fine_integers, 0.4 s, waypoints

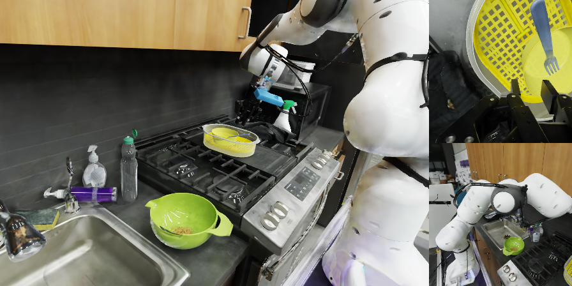R 594 -420 178, 27 16 -95, 42 87 26, 32. Camera 17 528 522, 55 -74 -38, -77 -63 11
59412,-41997,17802,6829,28159,3225,3176

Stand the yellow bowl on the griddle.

60232,-41038,12227,6796,28493,3435,3190
